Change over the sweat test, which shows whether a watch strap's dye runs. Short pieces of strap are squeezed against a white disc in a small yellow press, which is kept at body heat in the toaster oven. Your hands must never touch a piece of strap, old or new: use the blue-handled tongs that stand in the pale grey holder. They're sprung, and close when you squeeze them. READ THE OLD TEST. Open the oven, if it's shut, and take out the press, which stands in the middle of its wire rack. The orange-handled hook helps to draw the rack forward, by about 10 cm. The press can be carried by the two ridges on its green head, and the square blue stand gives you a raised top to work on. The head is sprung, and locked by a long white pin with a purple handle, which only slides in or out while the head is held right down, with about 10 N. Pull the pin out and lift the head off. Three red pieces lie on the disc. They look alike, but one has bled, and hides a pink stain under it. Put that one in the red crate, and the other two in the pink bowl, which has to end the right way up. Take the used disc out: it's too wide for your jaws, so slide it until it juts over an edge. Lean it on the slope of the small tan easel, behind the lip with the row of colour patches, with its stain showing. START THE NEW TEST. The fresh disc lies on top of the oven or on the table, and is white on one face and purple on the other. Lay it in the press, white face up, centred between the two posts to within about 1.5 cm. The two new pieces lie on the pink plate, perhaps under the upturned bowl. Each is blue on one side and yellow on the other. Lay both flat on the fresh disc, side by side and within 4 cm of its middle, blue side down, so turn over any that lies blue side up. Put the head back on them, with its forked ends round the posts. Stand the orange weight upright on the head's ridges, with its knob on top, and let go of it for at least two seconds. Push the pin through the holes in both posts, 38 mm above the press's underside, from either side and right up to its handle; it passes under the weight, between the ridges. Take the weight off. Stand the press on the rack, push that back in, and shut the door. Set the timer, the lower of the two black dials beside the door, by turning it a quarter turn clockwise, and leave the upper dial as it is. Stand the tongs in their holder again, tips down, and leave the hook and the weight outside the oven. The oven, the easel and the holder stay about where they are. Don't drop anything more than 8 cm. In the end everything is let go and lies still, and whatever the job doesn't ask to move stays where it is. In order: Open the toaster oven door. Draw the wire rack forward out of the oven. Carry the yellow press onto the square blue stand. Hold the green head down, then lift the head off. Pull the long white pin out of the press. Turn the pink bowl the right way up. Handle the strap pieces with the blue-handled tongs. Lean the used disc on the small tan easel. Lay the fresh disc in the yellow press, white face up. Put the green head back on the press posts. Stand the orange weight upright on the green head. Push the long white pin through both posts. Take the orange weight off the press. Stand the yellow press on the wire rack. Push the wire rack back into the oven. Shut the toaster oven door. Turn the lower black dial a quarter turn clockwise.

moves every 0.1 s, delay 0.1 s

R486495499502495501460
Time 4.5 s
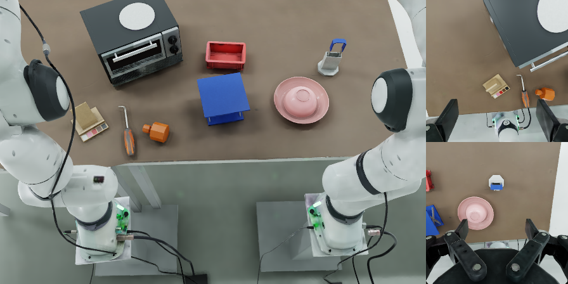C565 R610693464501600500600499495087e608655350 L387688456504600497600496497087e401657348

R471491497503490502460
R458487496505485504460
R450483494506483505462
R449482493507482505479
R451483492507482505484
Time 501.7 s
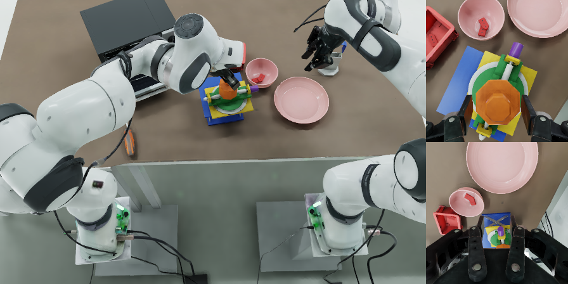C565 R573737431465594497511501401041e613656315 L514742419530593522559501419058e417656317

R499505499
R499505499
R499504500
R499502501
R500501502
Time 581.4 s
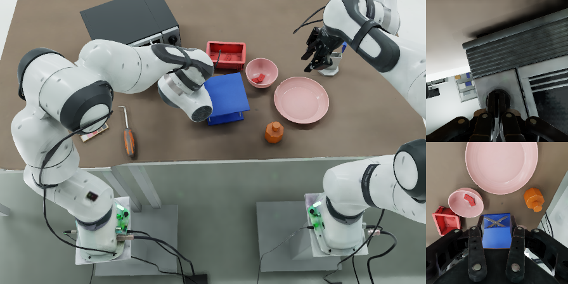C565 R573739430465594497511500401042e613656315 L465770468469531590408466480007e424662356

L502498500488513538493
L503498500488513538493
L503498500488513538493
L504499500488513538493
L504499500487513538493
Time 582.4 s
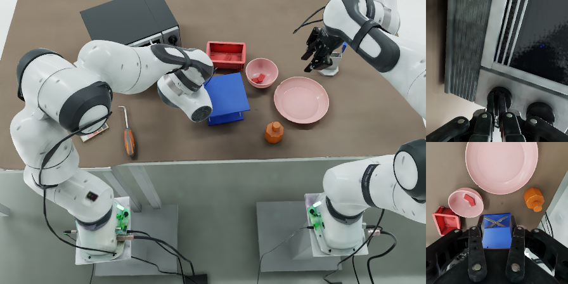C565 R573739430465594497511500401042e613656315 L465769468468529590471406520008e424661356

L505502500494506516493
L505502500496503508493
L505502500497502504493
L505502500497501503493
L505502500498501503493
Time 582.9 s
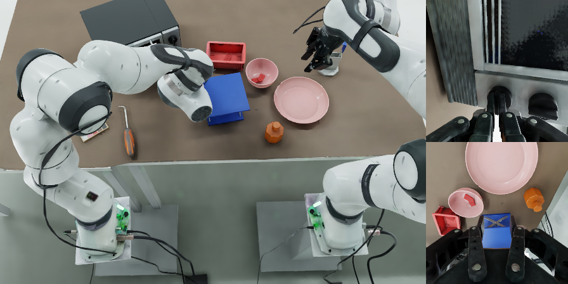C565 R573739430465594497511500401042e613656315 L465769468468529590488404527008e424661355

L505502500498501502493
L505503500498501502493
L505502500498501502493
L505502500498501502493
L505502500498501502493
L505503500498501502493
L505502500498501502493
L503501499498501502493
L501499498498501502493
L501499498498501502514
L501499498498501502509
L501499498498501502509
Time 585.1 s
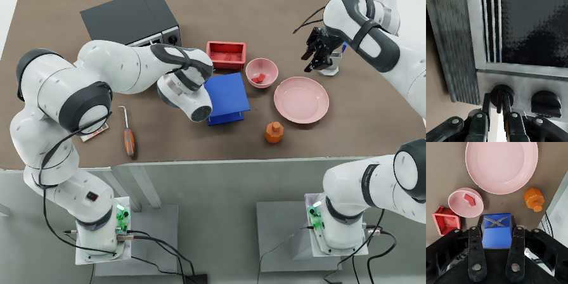C565 R573739430465594497511500401042e613656315 L465769468469530590490405529016e424661355

L504491483
L507487470
L510483458
L502475445
L491467438
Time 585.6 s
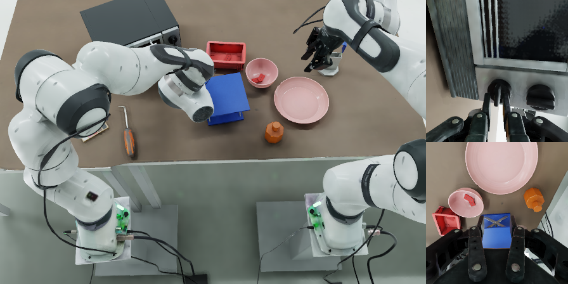C565 R573739430465594497511500401042e613656315 L468767464470531590490405530016e422660350

L474458436
L462452436
L467464448
L464464448
L462465447
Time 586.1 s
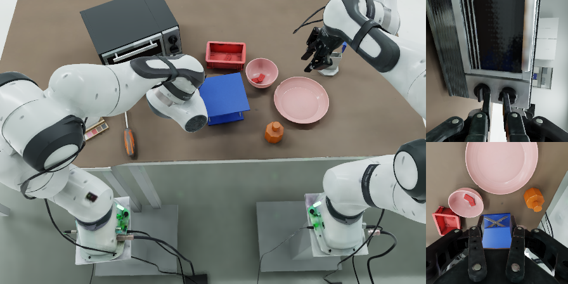C565 R573739430465594497511500401042e613656315 L461754451469530590490405529016e414655333

L470476455
L479484465
L487494474
L492502480
L495506483
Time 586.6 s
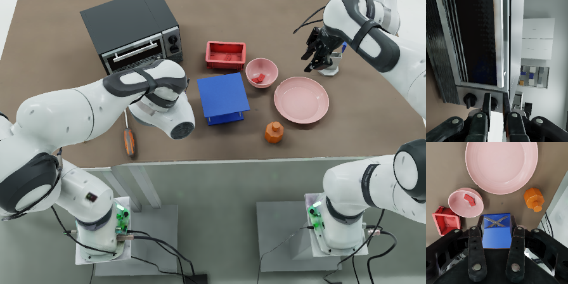C565 R573739430465594497511500401042e613656315 L454745442470529591491404527016e405655316

L496506484
L497503487
L497499491
L496496495
L497495498
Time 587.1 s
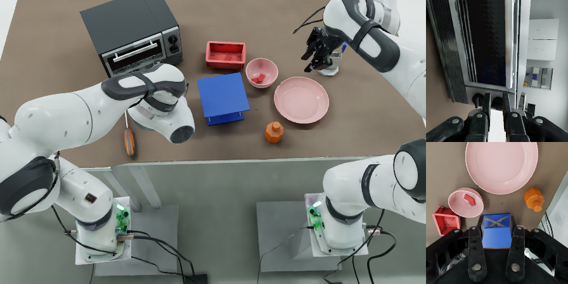C565 R573739430465594497511500401042e613656315 L454748439470531590490405530016e404656315

L498496500
hold
hold
hold
L501502501
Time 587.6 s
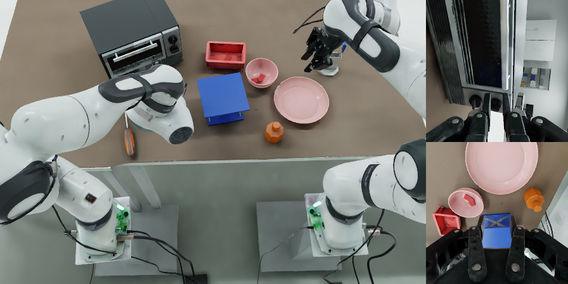C565 R573739430465594497511500401042e613656315 L453746438469530590490405529016e403656313

L501502501
L501502501
L501502501
L501502501
L501502501
L501502501
L501502501
L501502501
L501502501
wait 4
L502499501
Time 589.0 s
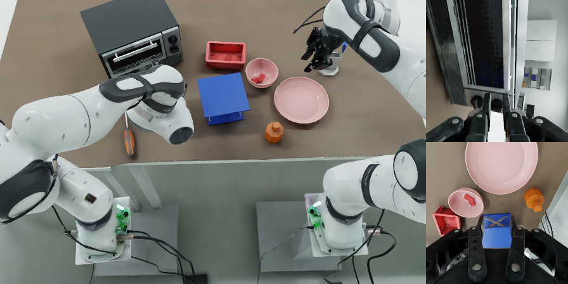C565 R573739430465594497511500401042e613656315 L453747438469531590490405529016e403656314

L502499501
L502499501
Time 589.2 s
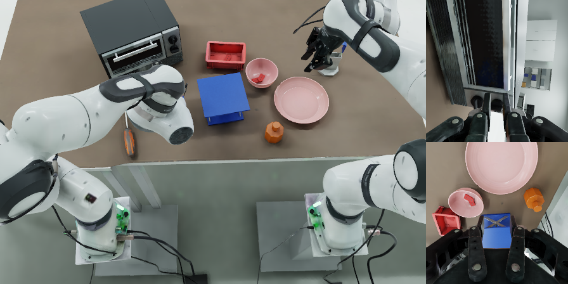C565 R573739430465594497511500401042e613656315 L453747438469531590490405529016e403656314

done
